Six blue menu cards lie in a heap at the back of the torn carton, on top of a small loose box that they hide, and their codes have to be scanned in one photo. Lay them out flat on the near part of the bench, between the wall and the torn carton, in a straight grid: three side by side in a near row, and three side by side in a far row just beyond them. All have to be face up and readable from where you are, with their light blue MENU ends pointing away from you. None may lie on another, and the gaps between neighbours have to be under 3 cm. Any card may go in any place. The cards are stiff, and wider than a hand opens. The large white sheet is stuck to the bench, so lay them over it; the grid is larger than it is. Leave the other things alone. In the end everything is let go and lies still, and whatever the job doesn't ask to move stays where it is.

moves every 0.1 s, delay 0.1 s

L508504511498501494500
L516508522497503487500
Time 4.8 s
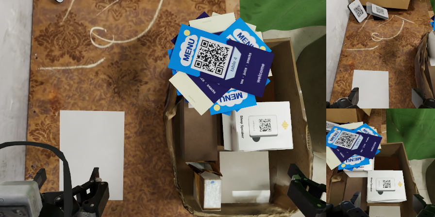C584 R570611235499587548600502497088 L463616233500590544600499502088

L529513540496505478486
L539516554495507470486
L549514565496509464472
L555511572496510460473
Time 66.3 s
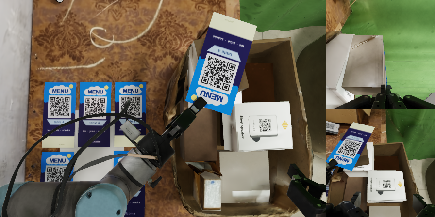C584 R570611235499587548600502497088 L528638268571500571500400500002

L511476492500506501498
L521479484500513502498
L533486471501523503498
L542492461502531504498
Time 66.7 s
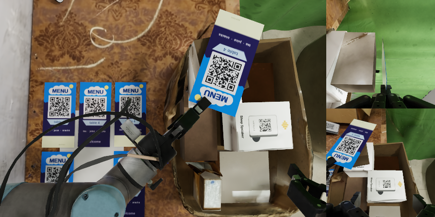C584 R570611235499587548600502497088 L531633265575501566501400500002

L542497452503537504498
L540499445504542503498
L531500441505545502498
L522500439506546500498
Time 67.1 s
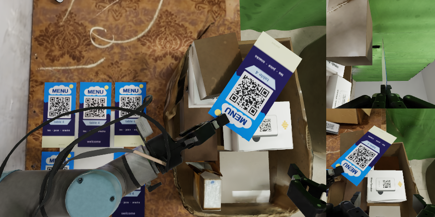C584 R570611235499587548600502497088 L541632254592502539503400497002

L508500439507547498498
L496501440508547497498
L481504442508547496498
L469506445508547495498
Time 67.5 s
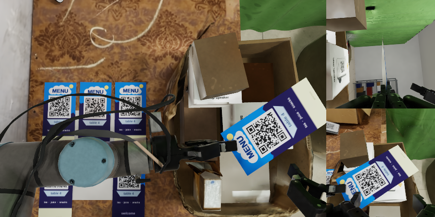C584 R570611235499587548600502497088 L542632239600499501499400490002

L454513449509547495498
L442518452509547495498
L429527457509547496498
L419534462509547496498
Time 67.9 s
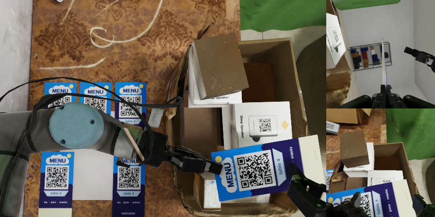C584 R570611235499587548600502497088 L531635227592496462490402485002

L411543468509546499498
L405549472509545500498
L403556478509544503498
L402560483509543506498
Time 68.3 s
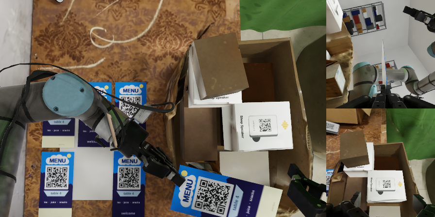C584 R570611235499587548600502497088 L510645220571499429482403483002

L404564488509543509498
L405566492510543512498
L408567497511542515498
L412566500512542518498
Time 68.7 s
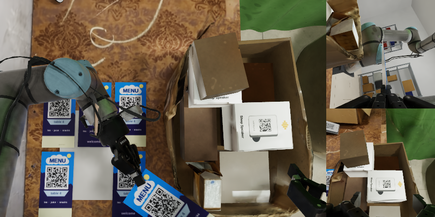C584 R570611235499587548600502497088 L486661217541510409483403481002

L419562505512542520498
L425558508513541521498
L434551512513540522498
L441545514514539522498
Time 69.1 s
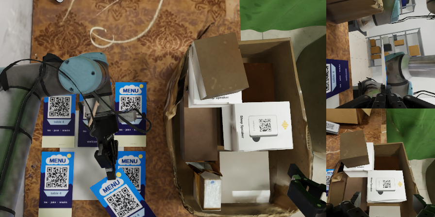C584 R570611235499587548600502497088 L467676219505524403491404475002

L451538514514537521498
L460533514513535520498
L470532512512530517498
L478533510510526515498
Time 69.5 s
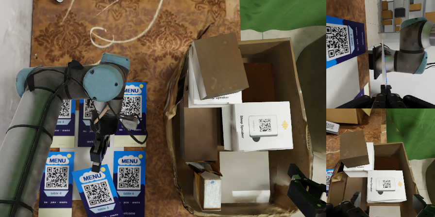C584 R570611235499587548600502497088 L455685222471533410498406466002

L486525507507518510498
L492517504505511507498
L496510502502506504498
L499505500501503502498
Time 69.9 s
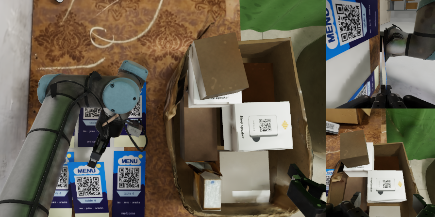C584 R570611235499587548600502497088 L452691224456536418500408460002

L500503499
L501501499
hold
hold
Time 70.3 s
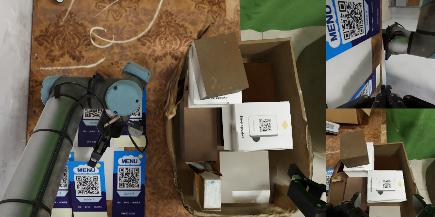C584 R570611235499587548600502497088 L452691224454536419500409460002

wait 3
L500503502
L499506504
L499506504
L499506505
L499504504501500500522
L499503503501500500522
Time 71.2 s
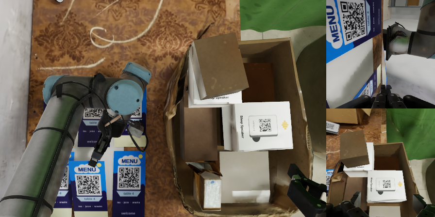C584 R570611235499587548600502497088 L452693225454535418500408460002

L499505504503500500522
L499507504505500500522
L499516506508500500508
L499524507511500500500
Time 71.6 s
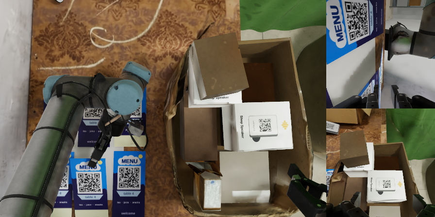C584 R570611235499587548600502497088 L452694226454538419500409458024

L499530509513500500500
L499534509514500500500
L499532508512500501500
L499528506511500501500
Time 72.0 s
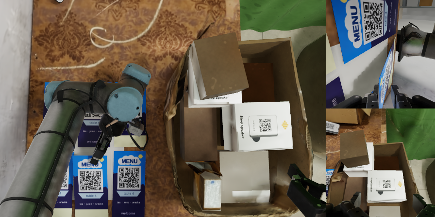C584 R570611235499587548600502497088 L452702228454546424500414448024

L499519511508500501500
L499512516505500500500
L499506523
L499502528
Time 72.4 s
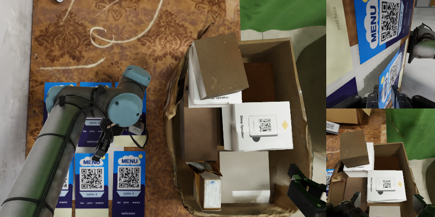C584 R570611235499587548600502497088 L452706230454550427500418443024

L499487526
L500473520
L502455518500500500540
L504442517500500500540
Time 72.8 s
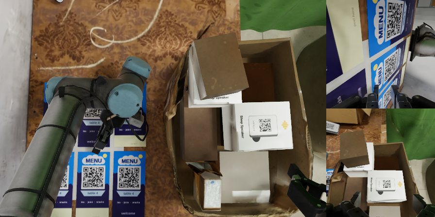C584 R570611235499587548600502497088 L452703236454550427500418443024

L506434518500500500540
L508430519500500500540
L509434519501500500540
L509438518501500500533
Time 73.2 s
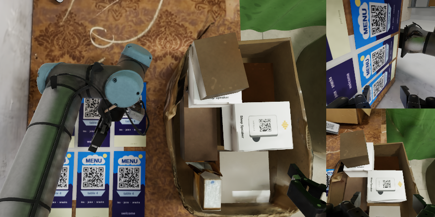C584 R570611235499587548600502497088 L454688240454550426500417444065

L507455514501500500523
L505469509501500500523
L503482505500500500509
L502490503
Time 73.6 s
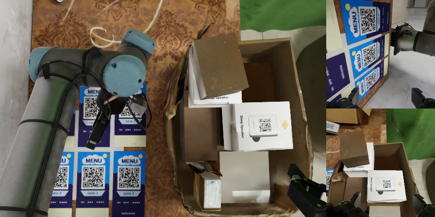C584 R570611235499587548600502497088 L455678243455551427500418443088

L501494501
L501497501
hold
hold
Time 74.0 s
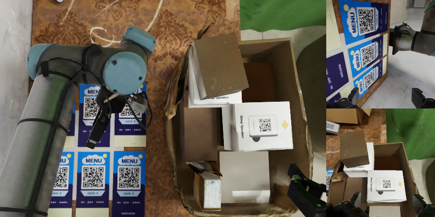C584 R570611235499587548600502497088 L456677244455550427500418443088

hold
hold
hold
hold
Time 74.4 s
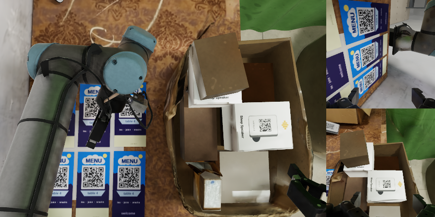C584 R570611235499587548600502497088 L456677244455550427500418443088

hold
hold
hold
hold
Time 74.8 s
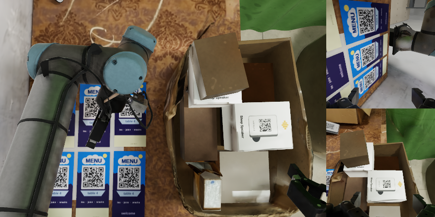C584 R570611235499587548600502497088 L456677244455551427500418443088

hold
hold
hold
hold
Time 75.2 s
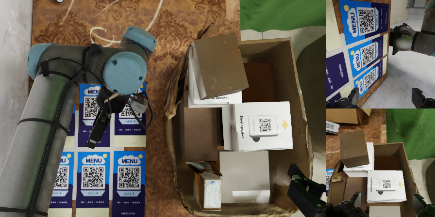C584 R570611235499587548600502497088 L456677244455551427500418443088

done
